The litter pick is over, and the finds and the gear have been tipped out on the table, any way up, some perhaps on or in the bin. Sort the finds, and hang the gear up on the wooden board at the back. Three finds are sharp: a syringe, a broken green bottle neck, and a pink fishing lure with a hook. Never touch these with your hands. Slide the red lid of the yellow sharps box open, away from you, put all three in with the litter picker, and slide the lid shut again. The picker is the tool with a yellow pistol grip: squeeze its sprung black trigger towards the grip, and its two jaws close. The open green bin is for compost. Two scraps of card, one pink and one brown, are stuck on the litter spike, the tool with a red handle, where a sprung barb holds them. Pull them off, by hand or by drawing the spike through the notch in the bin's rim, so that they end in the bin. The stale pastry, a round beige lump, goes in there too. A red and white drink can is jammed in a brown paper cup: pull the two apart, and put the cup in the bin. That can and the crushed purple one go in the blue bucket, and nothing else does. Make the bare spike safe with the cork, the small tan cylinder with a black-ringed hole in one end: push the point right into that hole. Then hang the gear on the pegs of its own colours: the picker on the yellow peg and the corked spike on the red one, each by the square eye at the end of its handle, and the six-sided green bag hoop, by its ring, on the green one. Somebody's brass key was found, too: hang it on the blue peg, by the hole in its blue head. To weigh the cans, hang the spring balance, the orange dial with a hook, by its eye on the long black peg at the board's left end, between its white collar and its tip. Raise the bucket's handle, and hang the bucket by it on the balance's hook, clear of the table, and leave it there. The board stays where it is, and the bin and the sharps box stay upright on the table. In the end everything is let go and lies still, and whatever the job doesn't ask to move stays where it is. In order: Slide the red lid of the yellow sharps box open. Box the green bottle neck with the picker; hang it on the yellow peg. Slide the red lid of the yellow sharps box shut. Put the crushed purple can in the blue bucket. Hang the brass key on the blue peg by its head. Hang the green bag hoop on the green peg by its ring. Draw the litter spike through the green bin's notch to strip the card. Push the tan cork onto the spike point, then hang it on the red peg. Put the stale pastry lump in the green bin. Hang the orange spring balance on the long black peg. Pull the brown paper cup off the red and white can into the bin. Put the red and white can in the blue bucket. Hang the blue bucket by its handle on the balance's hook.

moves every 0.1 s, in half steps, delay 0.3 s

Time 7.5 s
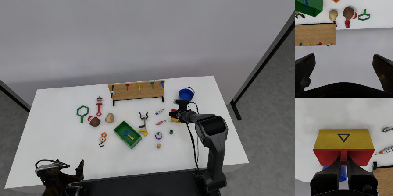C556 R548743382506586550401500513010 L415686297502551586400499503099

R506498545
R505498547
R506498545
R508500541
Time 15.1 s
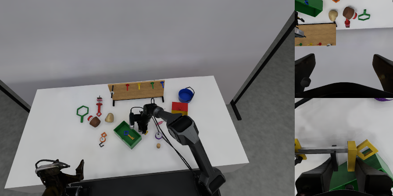C556 R482750364469595495510498401037 L415686297502551586400499503099

R497478508
R497478508
R497482506
R500488504
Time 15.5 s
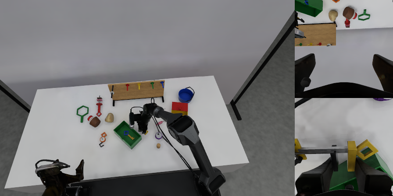C556 R482749364469595495510498401037 L415686297502551586400499503099

R500494502
hold
hold
hold
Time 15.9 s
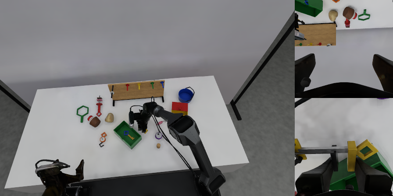C556 R482747365469595496511499401037 L415686297502551586400499503099

R508488499495512506500
R516474498489524511500
R531456495478542520500
R541446496471558525500
R547444495465568529500
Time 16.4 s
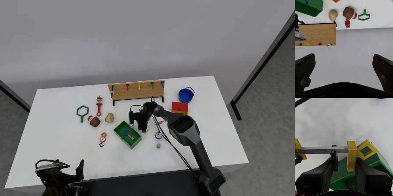C556 R483745364468595496507498400037 L415686297502551586400499503099

R547446493463572531500
R545452492461572530500
R543458494461572530500
R543466496459572530500
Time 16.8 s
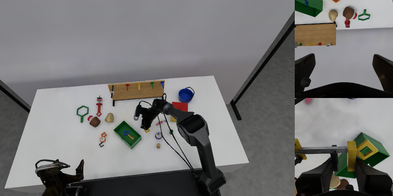C556 R490735363453588494475481405037 L415686297502551586400499503099

R544472498459572530500
R544478500459572528500
R544484500457572528500
R544490502459568526500
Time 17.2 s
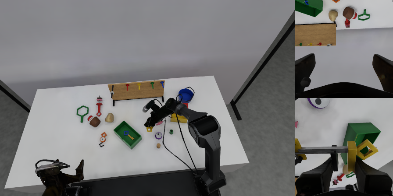C556 R497729361438578498447456428037 L415686297502551586400499503099

R544496502459566524500
R536502503468552519500
R526504505477540514500
R516504506487524507500
